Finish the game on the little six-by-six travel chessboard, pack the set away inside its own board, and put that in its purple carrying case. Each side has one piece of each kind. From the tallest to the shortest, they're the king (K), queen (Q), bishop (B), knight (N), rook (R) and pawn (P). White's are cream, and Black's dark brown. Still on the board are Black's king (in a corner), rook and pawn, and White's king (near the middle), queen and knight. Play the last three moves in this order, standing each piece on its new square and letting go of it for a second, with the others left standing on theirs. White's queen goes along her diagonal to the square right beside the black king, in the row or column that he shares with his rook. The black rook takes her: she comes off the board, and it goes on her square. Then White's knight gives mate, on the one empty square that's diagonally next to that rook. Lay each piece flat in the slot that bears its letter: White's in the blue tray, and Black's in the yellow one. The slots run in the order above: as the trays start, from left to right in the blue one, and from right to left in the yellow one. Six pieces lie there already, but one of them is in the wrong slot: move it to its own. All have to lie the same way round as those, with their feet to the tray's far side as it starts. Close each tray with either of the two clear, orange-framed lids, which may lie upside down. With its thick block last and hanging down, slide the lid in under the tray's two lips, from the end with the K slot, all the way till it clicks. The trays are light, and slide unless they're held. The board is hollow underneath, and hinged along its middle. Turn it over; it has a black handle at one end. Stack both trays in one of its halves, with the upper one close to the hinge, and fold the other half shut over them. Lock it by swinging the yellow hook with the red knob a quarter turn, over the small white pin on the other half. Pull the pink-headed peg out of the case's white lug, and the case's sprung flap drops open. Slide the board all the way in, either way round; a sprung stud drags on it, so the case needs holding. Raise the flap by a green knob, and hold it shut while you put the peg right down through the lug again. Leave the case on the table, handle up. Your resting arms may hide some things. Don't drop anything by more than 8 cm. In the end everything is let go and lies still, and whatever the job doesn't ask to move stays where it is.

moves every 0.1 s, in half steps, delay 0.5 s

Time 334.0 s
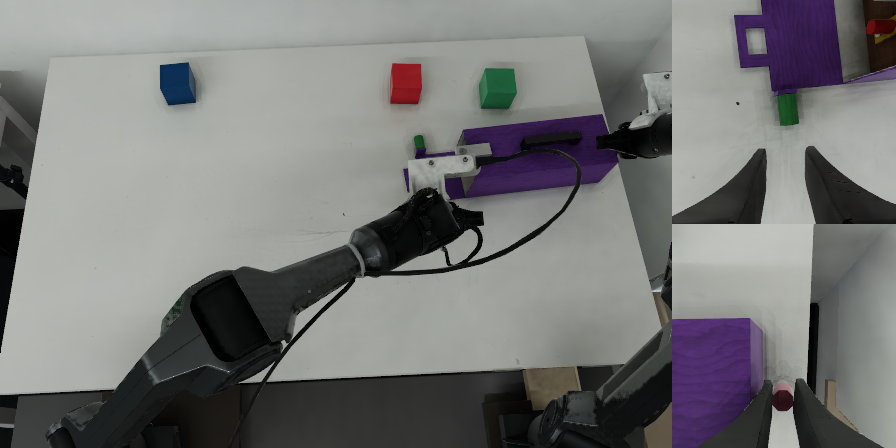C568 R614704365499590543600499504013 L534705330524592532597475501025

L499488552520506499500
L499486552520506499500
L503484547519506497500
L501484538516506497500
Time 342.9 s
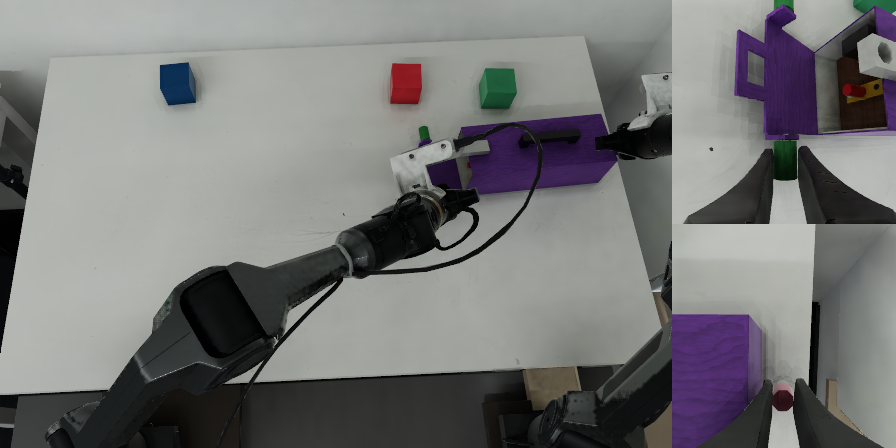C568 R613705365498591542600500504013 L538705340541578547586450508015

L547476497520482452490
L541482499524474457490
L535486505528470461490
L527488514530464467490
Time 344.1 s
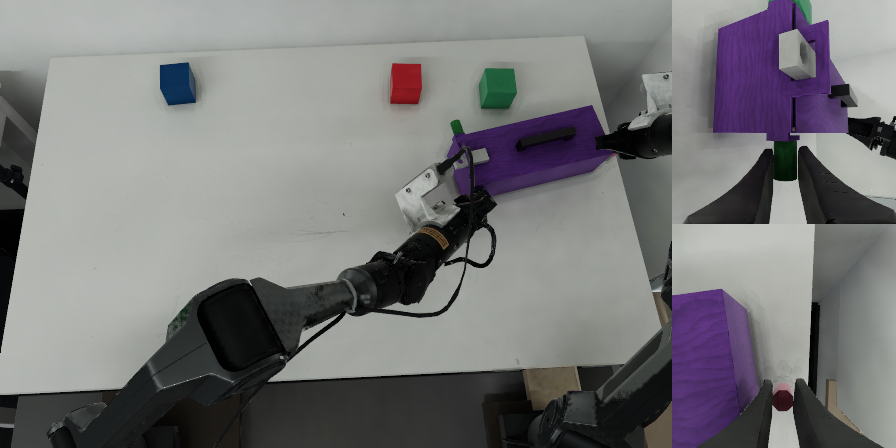C568 R613704365498590543600500504013 L555701338568534565542409504015

R514454498506504498490 L493498514513494503490
R507428499512504495490 L493498511513494503490
R502406499515506493490 L493498511513494503490
R497402500516506492490 L493498511510496502490
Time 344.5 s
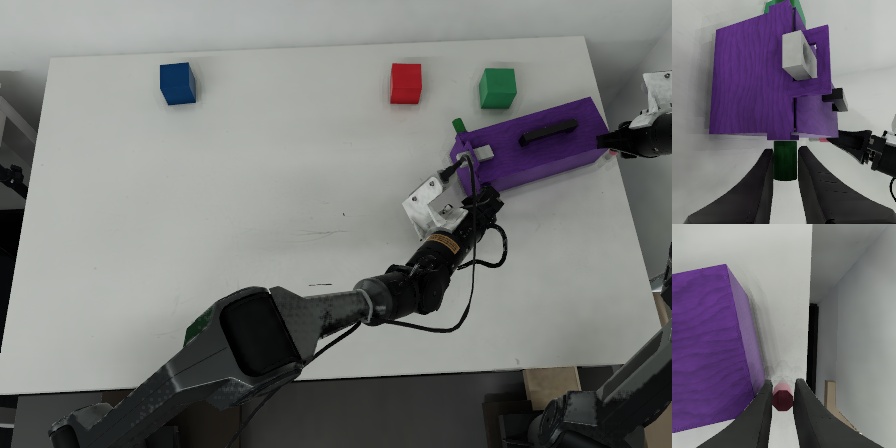C568 R614704366499590543600499504013 L557701339565529570537407504015

R485408497515506493490 L493496511507496502490
R476410499515504493490 L493496511
R473416499515502496490 L492496509
R463422497515502496490 L492496509
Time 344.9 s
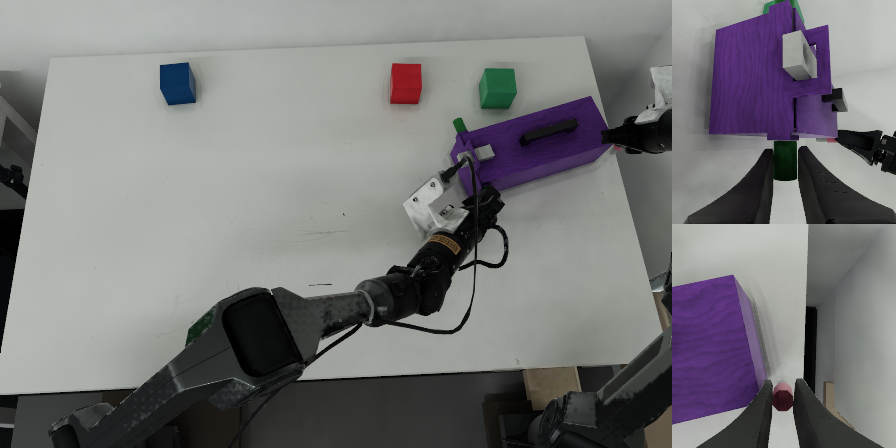C568 R614698366500589546600499503013 L558701339564528571537407503015

R455426499515500496490 L492496509
R453428497513500497490 L494496508
R445438496510498497490 L494496508
R438446497509498498490 L494496508
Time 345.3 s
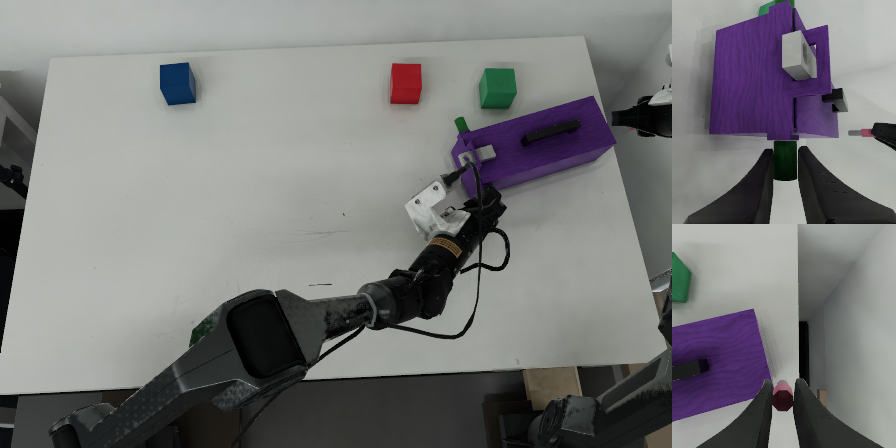C568 R611683366504585553600496500013 L558702339564527572539408500015

R438450497509498498490 L495498507
R435460497508496501490 L495498504
R429468496506494501490
R428474498506494501490
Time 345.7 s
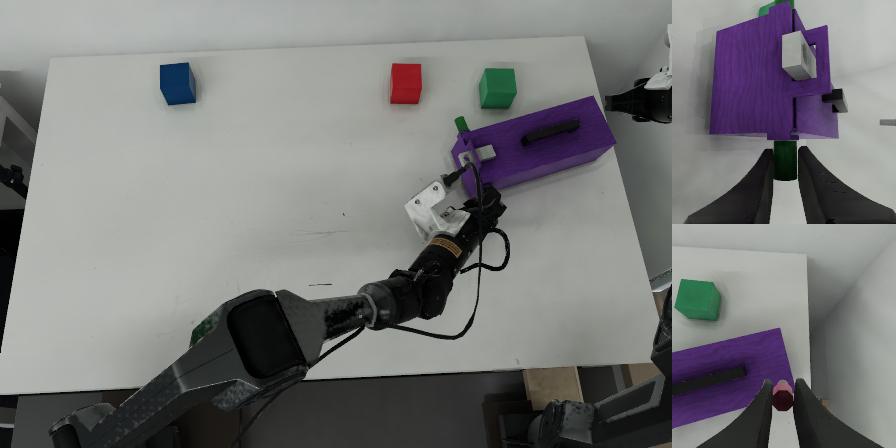C568 R603671366504581558600495500013 L558702339564527572539408500015

R426486499503494500490
R423494499501494502490
R425500500500492503490
R426510499497494503490
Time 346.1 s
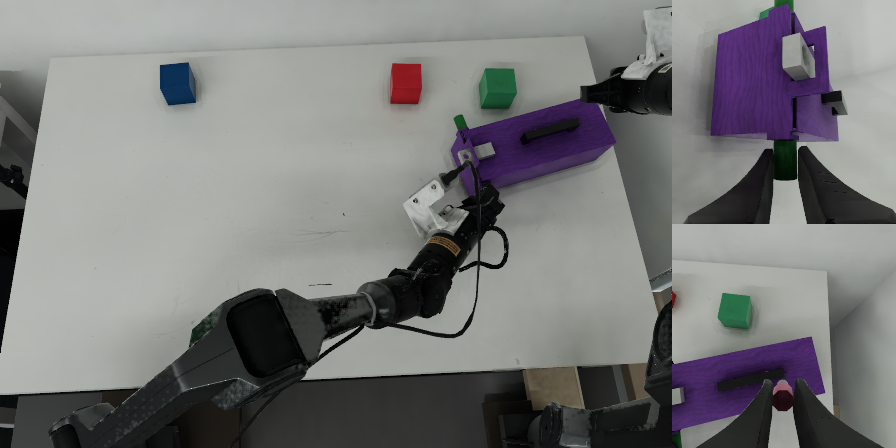C568 R591663365501579561600496503013 L557701340563526573539408500015

R426518499494494502490
R430524501493494501490
R434538503489496499490
R439554504485498497490
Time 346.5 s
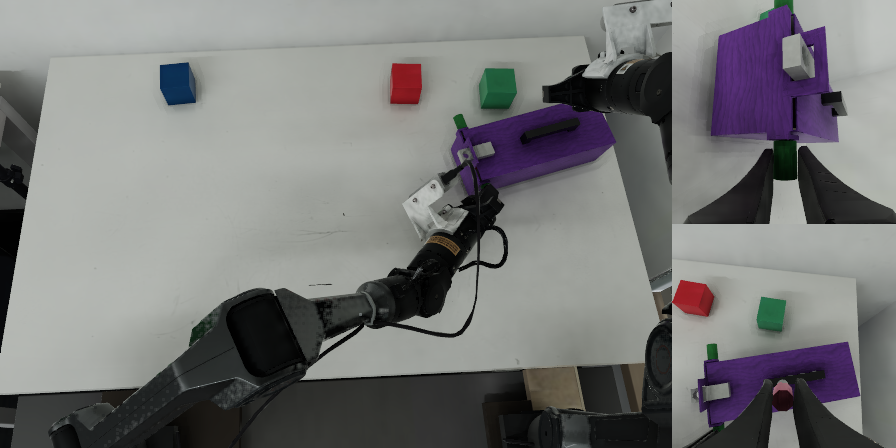C568 R578660363497579561600498508013 L557701340563526573539408500015

R448560507485500497490
R469544510489502496490
R483540511492504494490
R495540512492504494490
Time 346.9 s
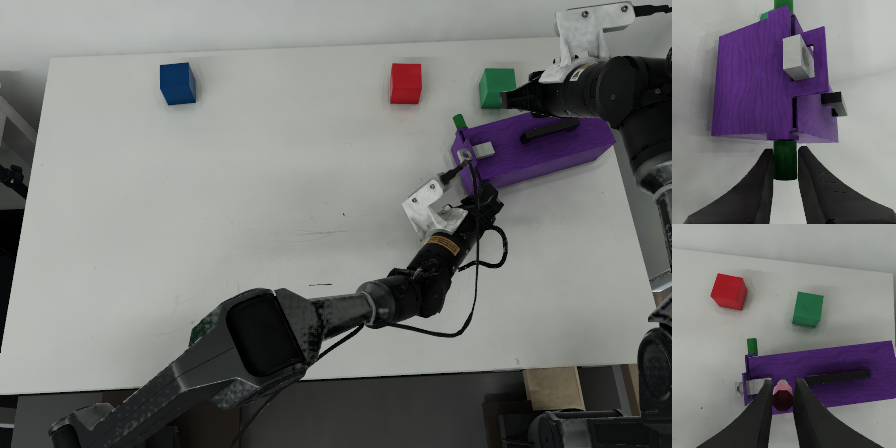C568 R564661361492582557599502512013 L557701340563526573538408500015

R497542513492504494490
R499538511492504494490
R499532511495504494490
R502526512498502494490
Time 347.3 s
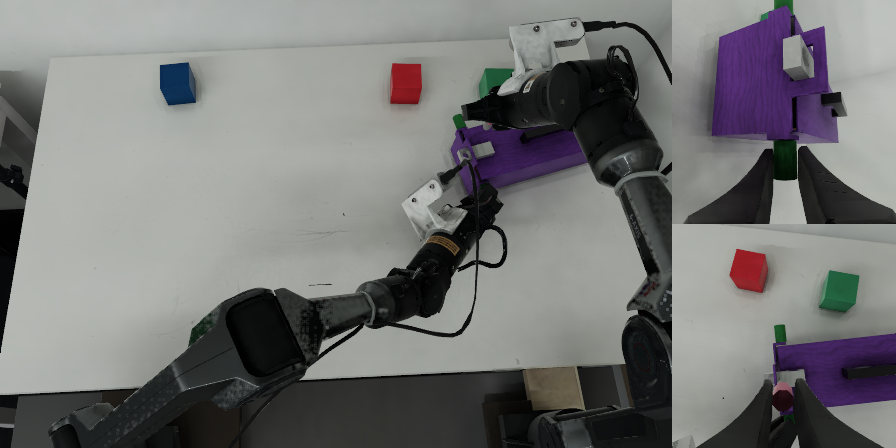C568 R554669359490587549599504513013 L557701340563526573538408500015

R502524512498502494490
R505522512498500494490
R503524510498500494490
R503522510498500494490
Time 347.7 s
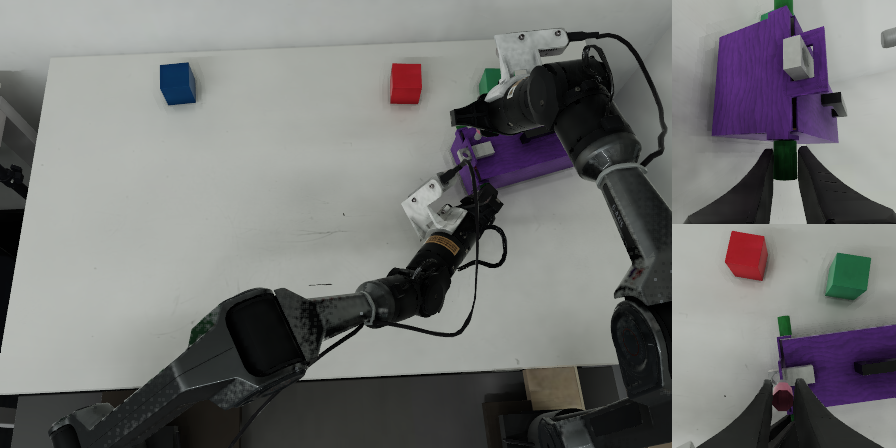C568 R552675359492590544599504510013 L557701340563526574538408500015

R505516512499500493490
R506510511501500494490
R509506511502500493490
R509504511502498493490
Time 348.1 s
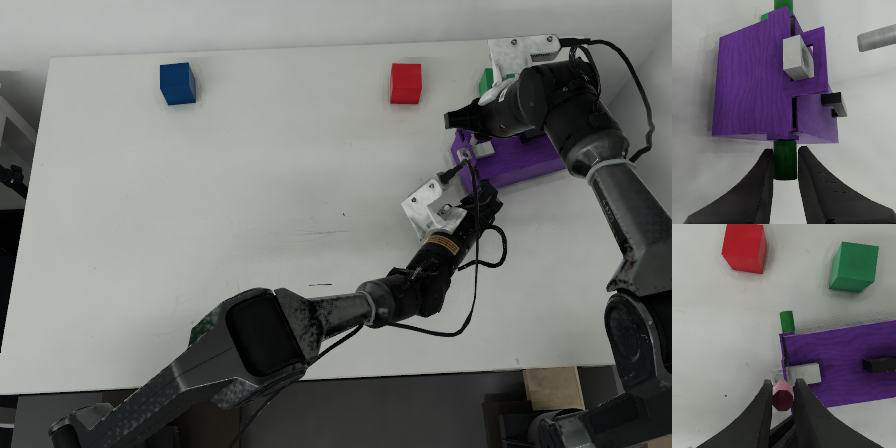C568 R551679359493591541600504508013 L557701340563526574538408500015

R509504511502498493490
R508506509502498493490
R506506508
R504502505
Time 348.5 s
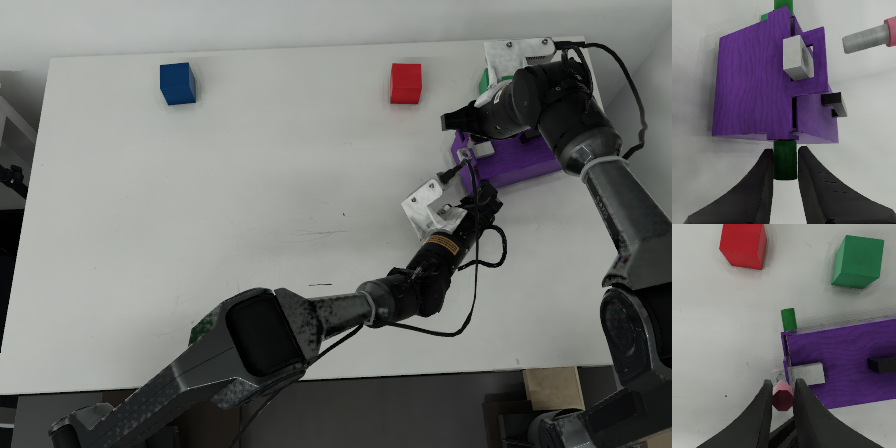C568 R550680359494592539600503507013 L557701340563526574538408500015

R502500506
R501498504
hold
hold
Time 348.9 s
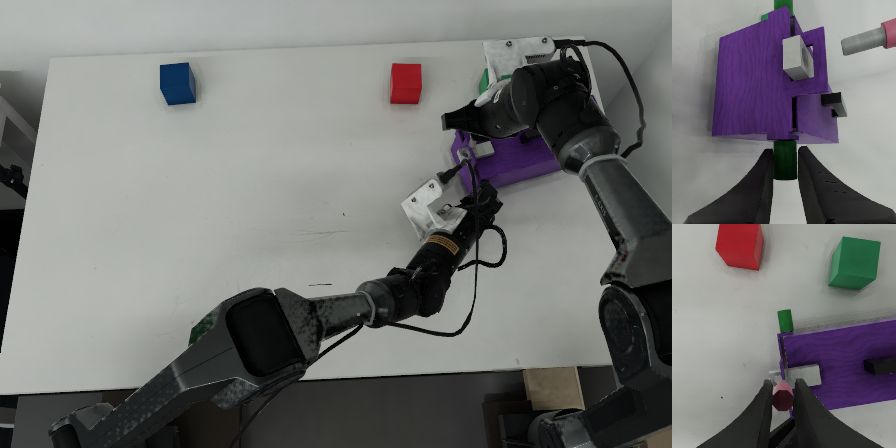C568 R551681359495592539600502507013 L557701340563526574538408500015

hold
hold
hold
L506500501
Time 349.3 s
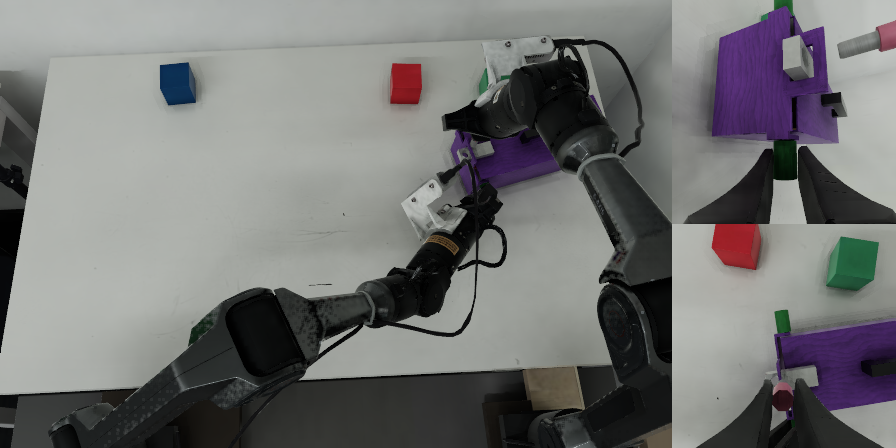C568 R551681360497592539600500508013 L557701340562526574538408500015

L508502501
L513504503
L515506503
L514506501
L510504499
L509506498
L509504498
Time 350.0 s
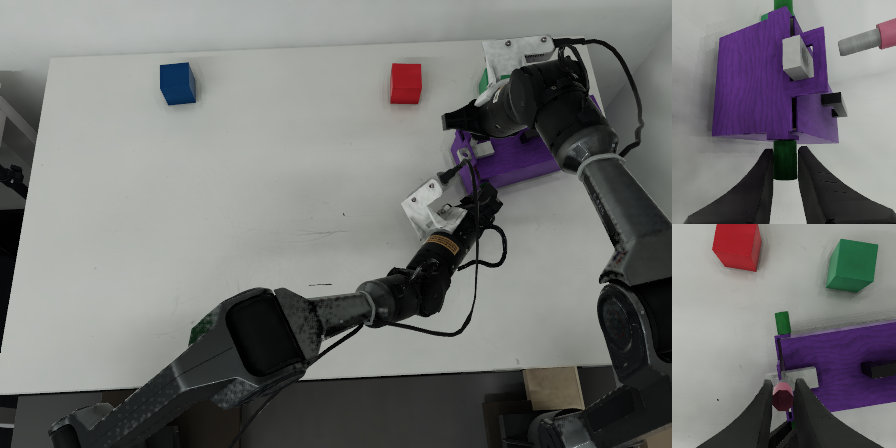C568 R551681360497592540600500508013 L557701340563526574538408500015

L507504499
L507504499
L506504498
L505504496
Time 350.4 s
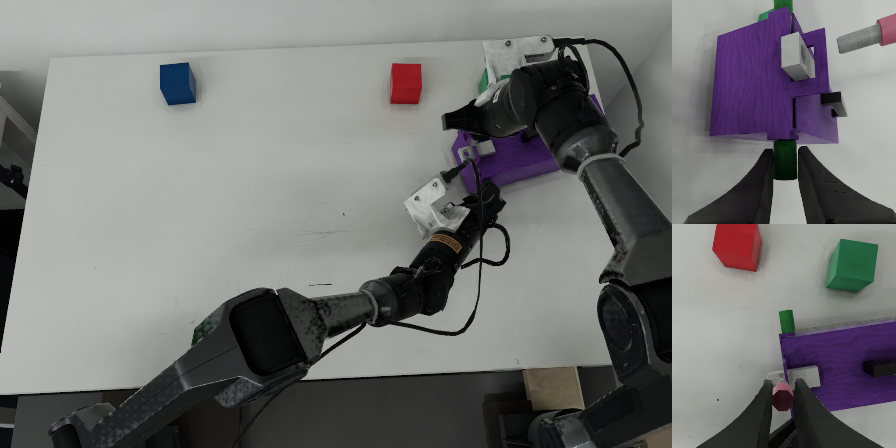C568 R551681360497592540600500508013 L558701341562526574539408500015

L503504497
L503504497
L502504499
L500504497
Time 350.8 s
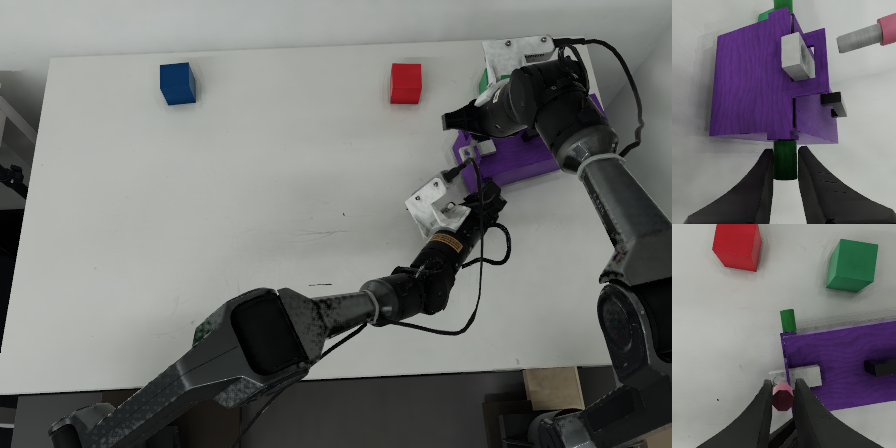C568 R551681360497592540600500508013 L558701341562526574538408500015

L499504498
L499504498
L499504498
hold
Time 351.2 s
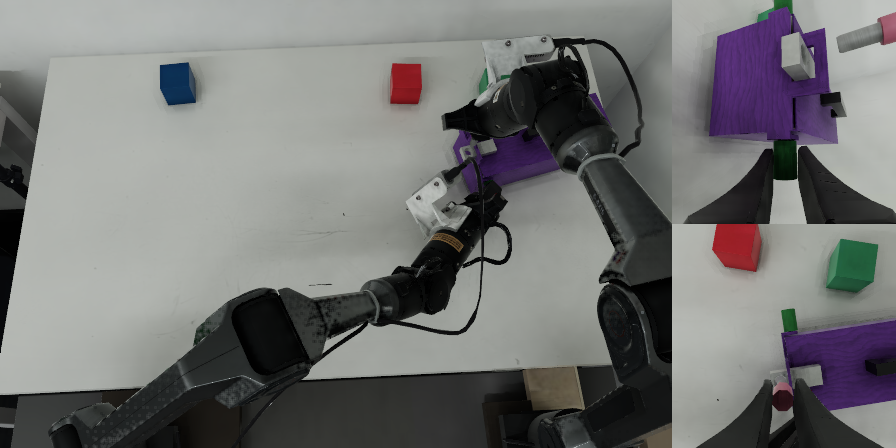C568 R551681360497592540600500508013 L558701341562525574538408500015

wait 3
R499510496504488499490
R499516493507478499490
R501516492507480499490
R498514491506482501490
R498514491504484502490
R498518491504482502490
R498522491501488502490
R499528493500494503490
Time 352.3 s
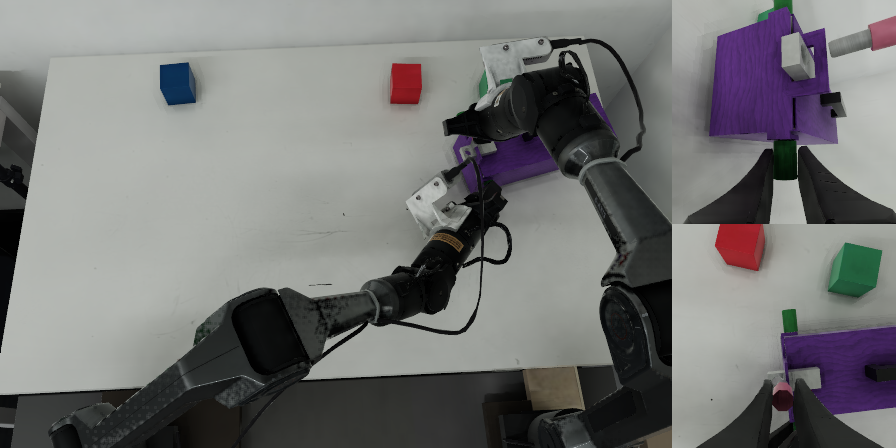C568 R552683360495591542599499514013 L558701342562525574538407500015

R498528494
R499528493
R499528493493500501490
R501528492493500501490
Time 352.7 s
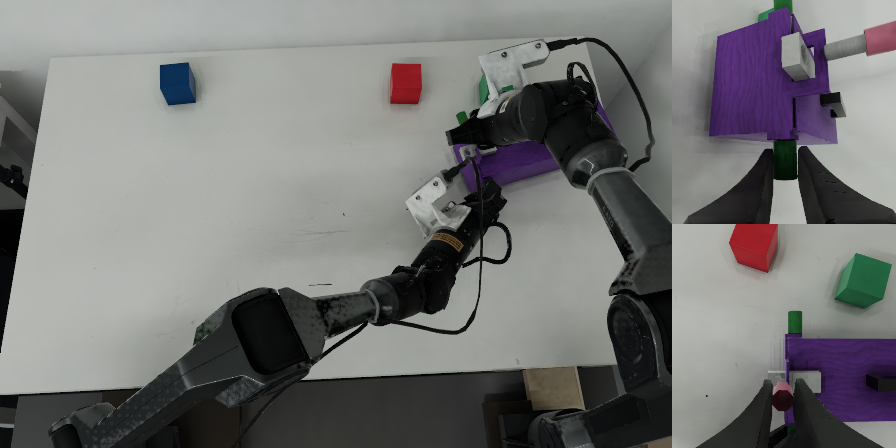C568 R551683360491589545597498524013 L558701342562525574537407500015

R501528492493500501490
R498528491493502501490
R501526492493502501490
R501526492493502501490
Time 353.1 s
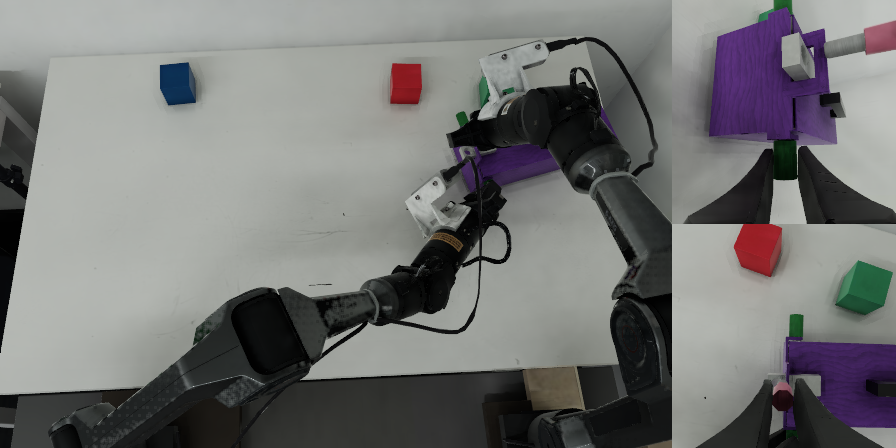C568 R551683360489588547597498526013 L558701342562525574537407501015

R499526490493500501490
R498526491493500501490
R501524492493500501490
R501524492493500501490
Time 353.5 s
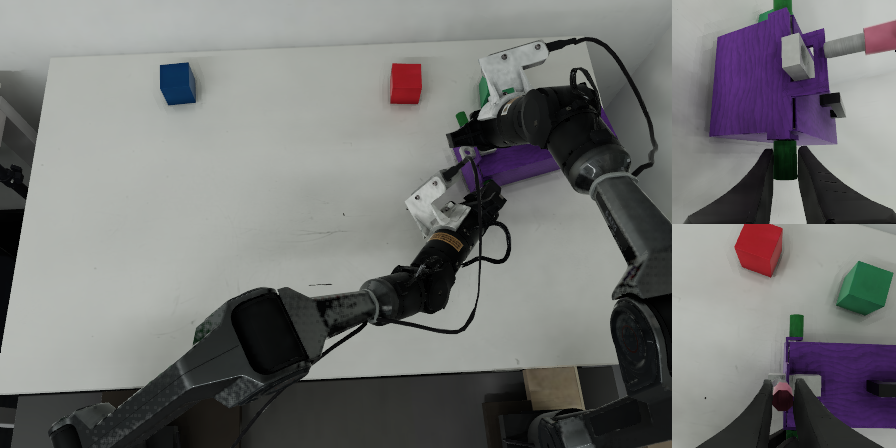C568 R551683360489587547597498526013 L558701342562525574537407501015

R501526492493500501490
R501526492492500499490
R501524492492500499490
R501524492492500499490
R499516493493502498490
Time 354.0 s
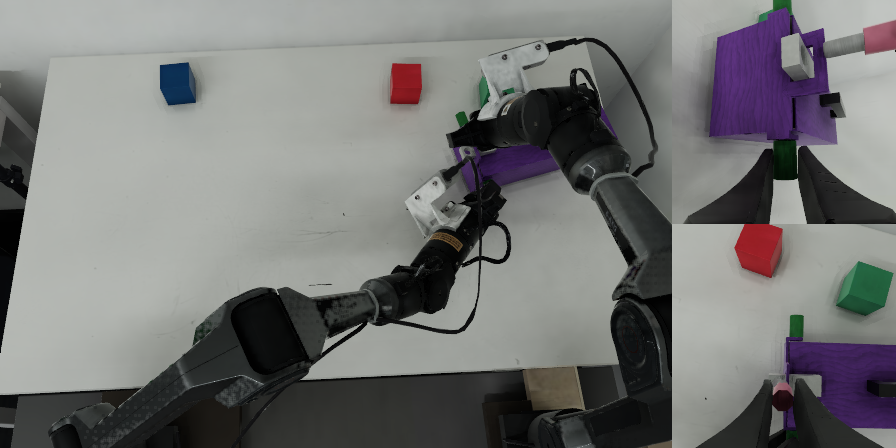C568 R551683360489587547597498526013 L558701342562525574537407501015

R499508493493502498490
R498502494493502498490
R496496495493500498490
R492500494494500499490
R488502492 L501500502496498495490
R489508493 L501500502498498494490
R492514494 L501500502498498494490
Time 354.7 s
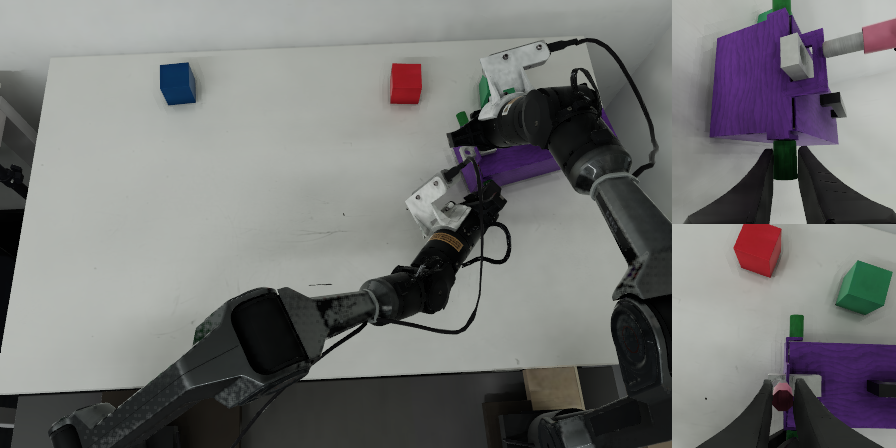C568 R551683360489588547597498525013 L558701342562526574539408499015

R493518495 L501500502496498495490
R493524495
R495522494
R494520492
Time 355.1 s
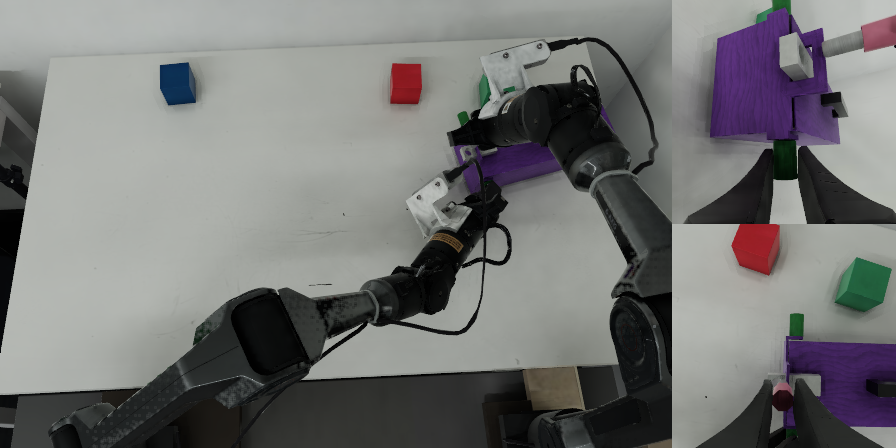C568 R552683360490588546597498524013 L558702341562526574540408498015

R494520492493498498490
R495520491493498498490
R495520491493500498490
R495520491493500498490
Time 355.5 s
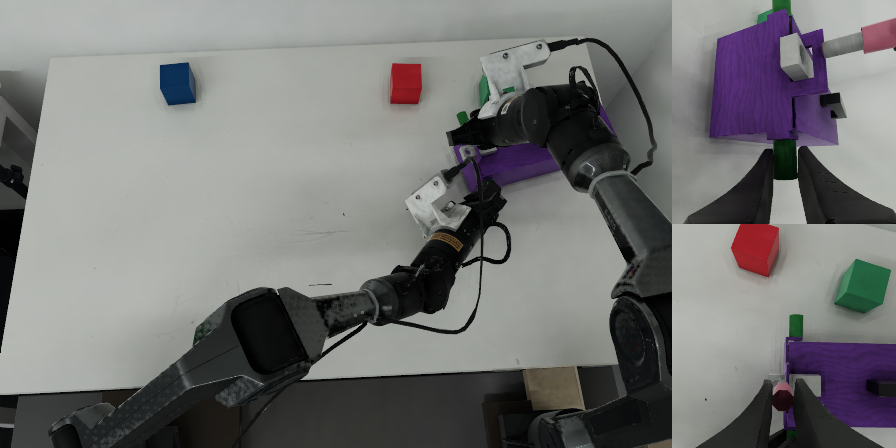C568 R551683360490588547597498524013 L558701342562525574538407500015

R495518491494500499490
R495518491494500499490
R496518493493500501490
R496516493493500501490
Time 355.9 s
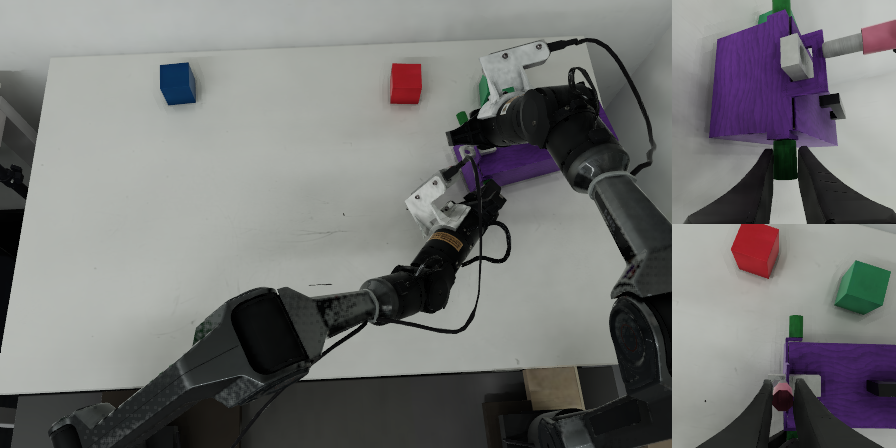C568 R551683360490587548597498524013 L558701342562525574537407501015

R497516490493500501490
R498516491494500499490
R498516491493500501490
R498518491493500501490
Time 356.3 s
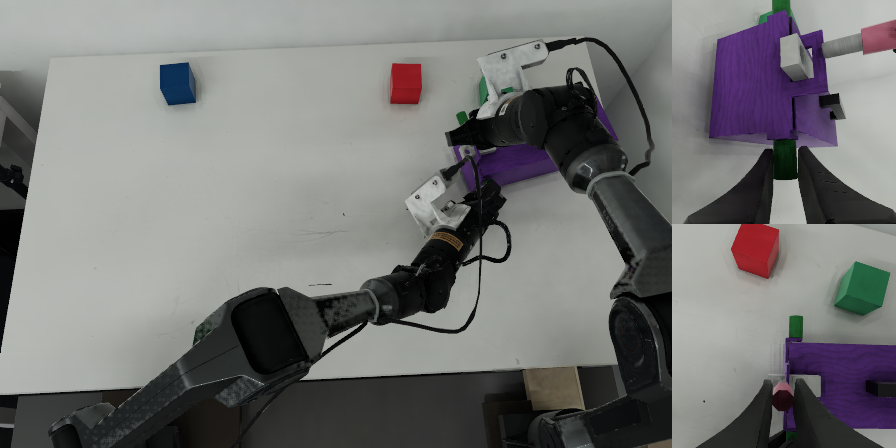C568 R551683361491587548597497524013 L558701342562526574537407501015

R497516490493500501490
R498516491493500501490
R498510491493500501490
R499504493493500501490
R501498494493500501490
R501492494494500499490
R501492494
R501490494
R496480498
R493470504505500503490
R488468502505500503490
R486468502505500503490
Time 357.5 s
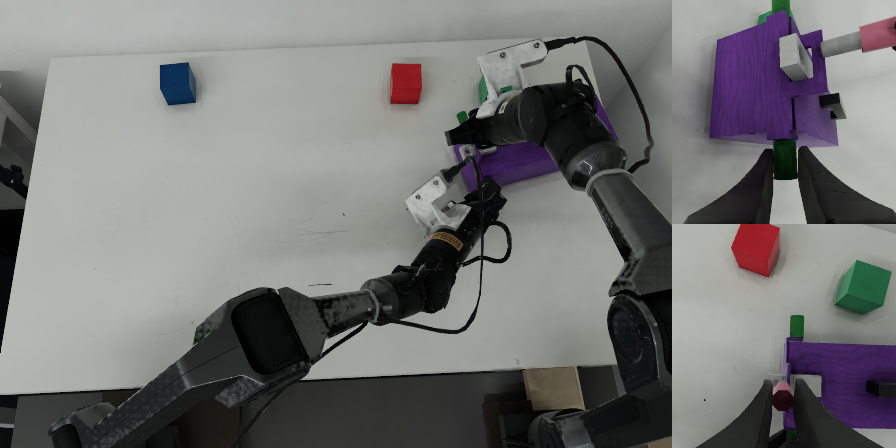C568 R551684360491589545597497525013 L558701342562526574538408500015

R488468502507500502490
R491468502507500502490
R495468504507500502490
R497468505507500502490
R497468505507500502490
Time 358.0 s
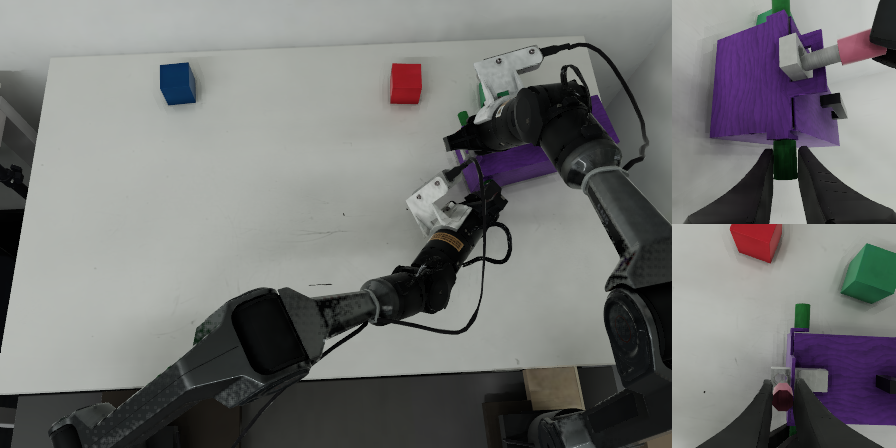C568 R551686359491590542597498525013 L558701342562526574539408499015

R497468505507500502490
R497470505507500502490
R499472506507500502490
R501482504
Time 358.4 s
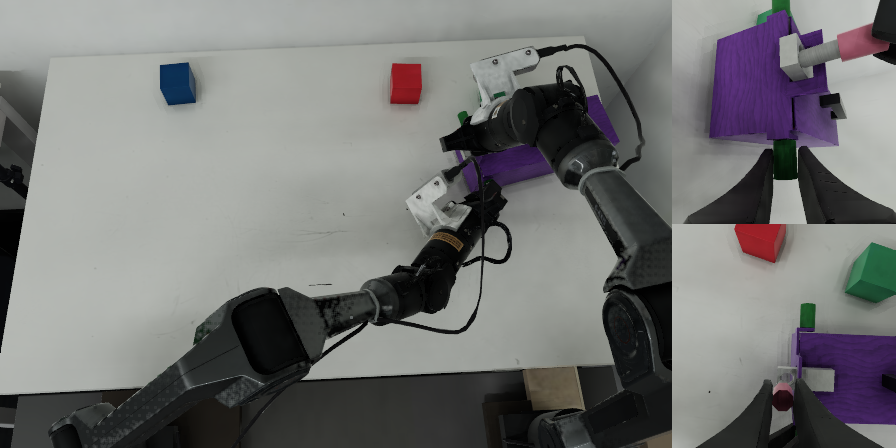C568 R550686358491590542597498525013 L558701342562526574538408500015

R500490503
hold
hold
hold
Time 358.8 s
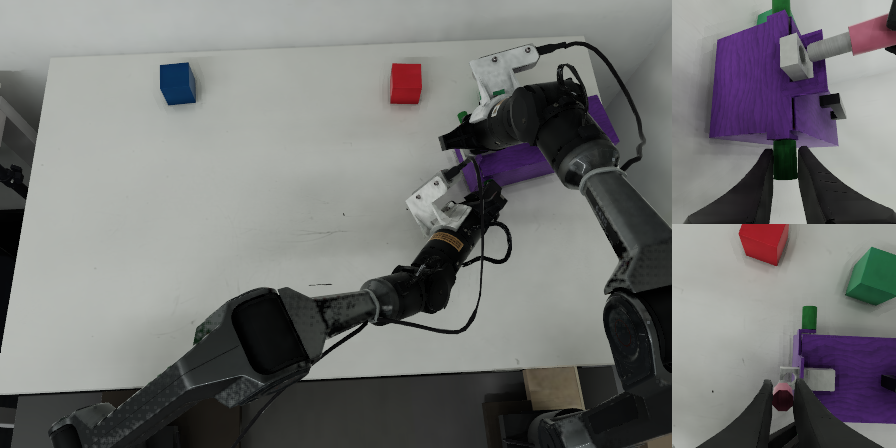C568 R549685358490590542597498525013 L558701342562525574538408500015

hold
R504504502
R507510502
R508512504
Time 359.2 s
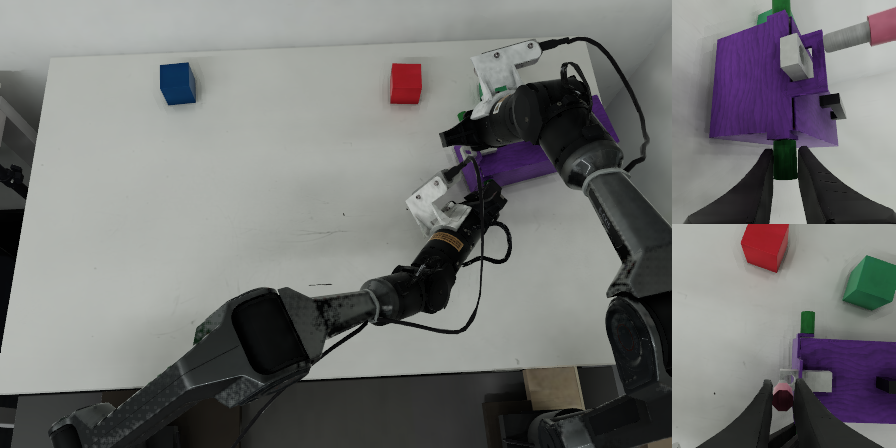C568 R549682359490589544597498525013 L558701342562525574538407500015

R509516505
R508518504
R508522504
R505520503
R504518502
R504516502
R503516500
R503516500
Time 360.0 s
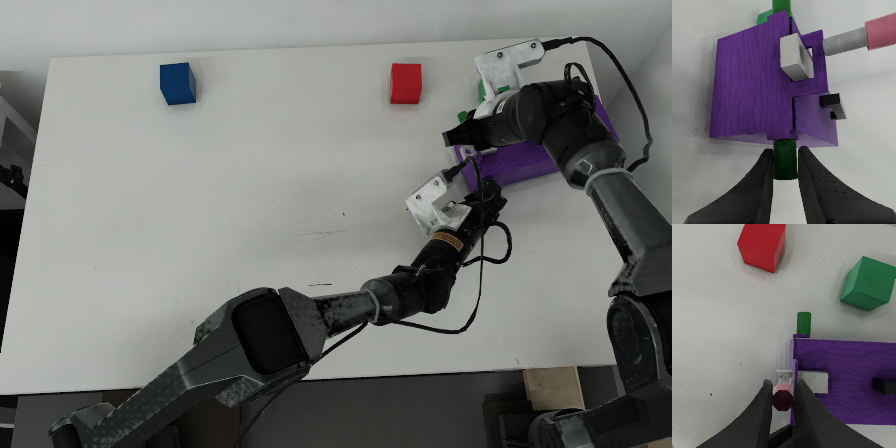C568 R550683359490589545597498525013 L558701342562525574538407500015

R501516502
R501512502
R501508502
hold
hold
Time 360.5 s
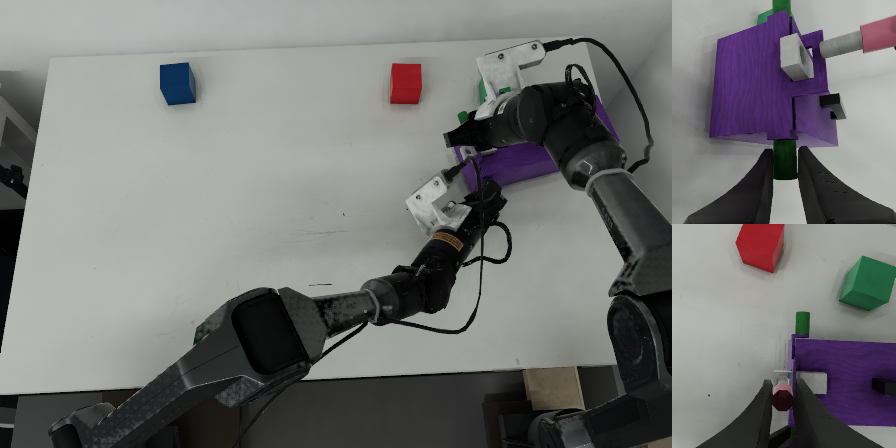C568 R550683359490589545597498525013 L558701342562525574538407500015

hold
hold
R500504500
R500506500
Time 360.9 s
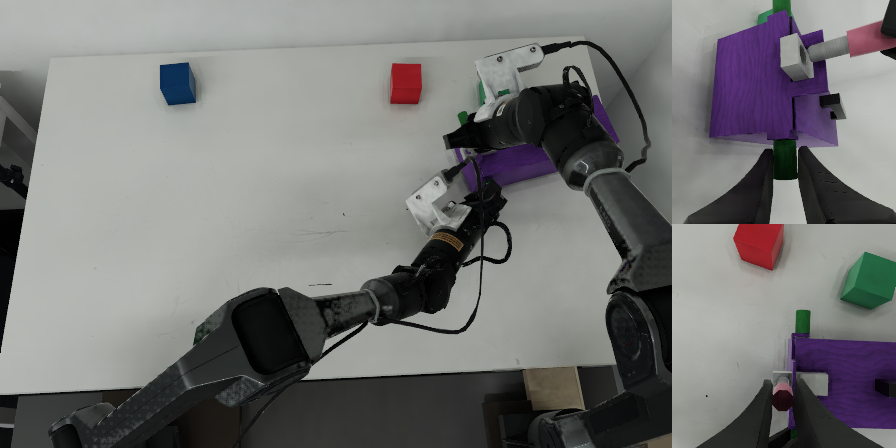C568 R551685359490589544597498525013 L558701342562525574538407500015

R500508500
R500506500
R500506500
R500506500
R500510500
R500514500
R500518500
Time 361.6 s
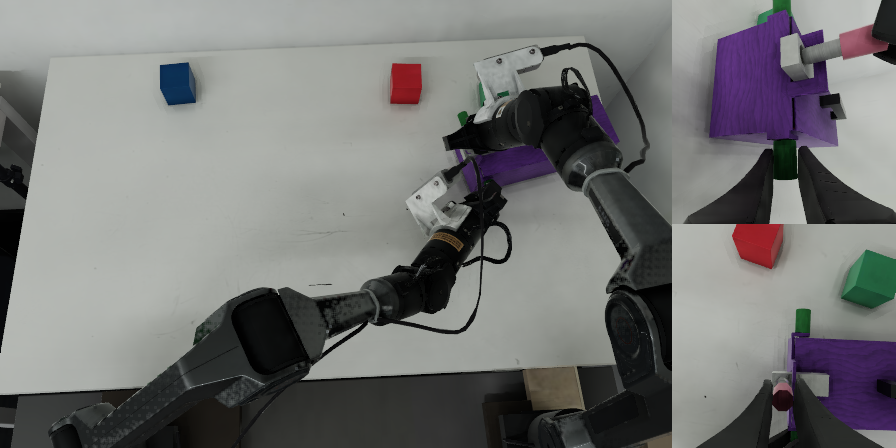C568 R551686359490589544597498525013 L558701342562525574538407500015

R500518500
R500516500
R500516500
R500516500
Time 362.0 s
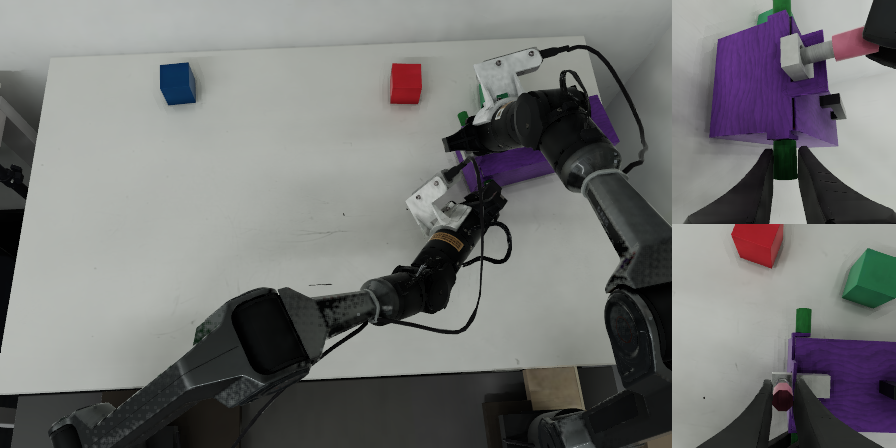C568 R551687360490589545597498525013 L558701342562526574538407500015

R500516500
R500510500
R500506500
R499506498
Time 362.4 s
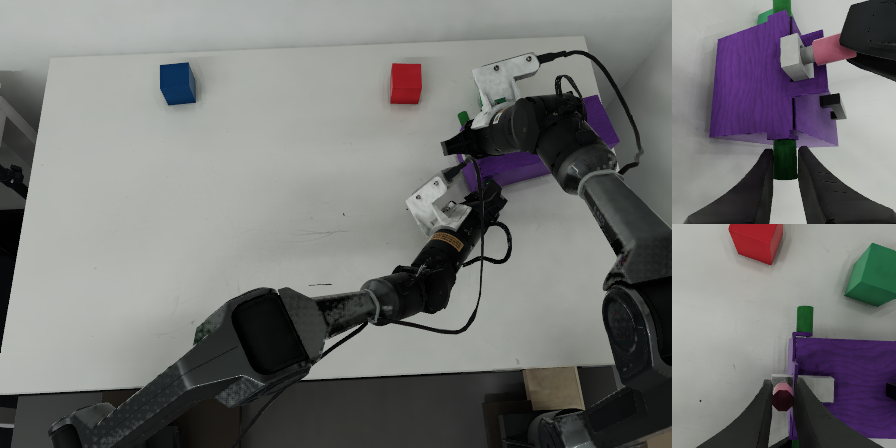C568 R551690360490589545597499525013 L558701342562526574538407500015

R499506498
R500506500
R500504500
R499504498
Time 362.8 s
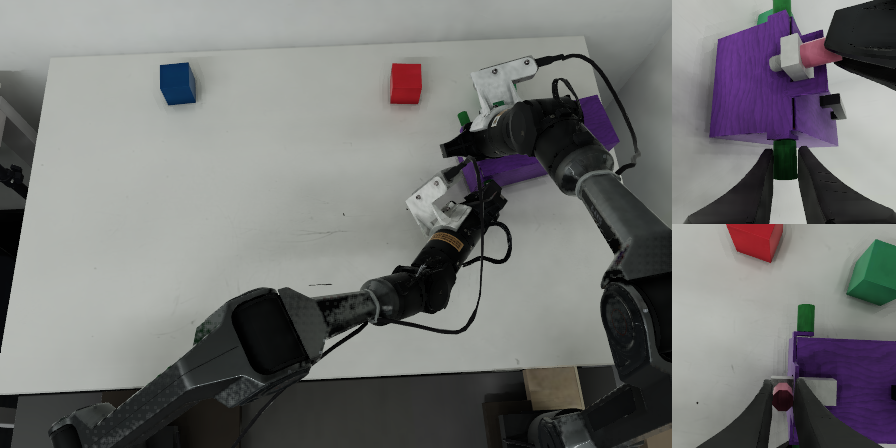C568 R551691360490589545597498525013 L558701342562526574538407500015

R499504498
R500504500
R499504498
R499504498
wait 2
R499504498499500498514 L500498500
R499502498500500500514
R499502498500500500511 L500496500
R500492500 L500494500
R498486504 L500494500
R500486503 L500494500
R500486503 L500494500502500499522
R500488503 L500494500499500498522
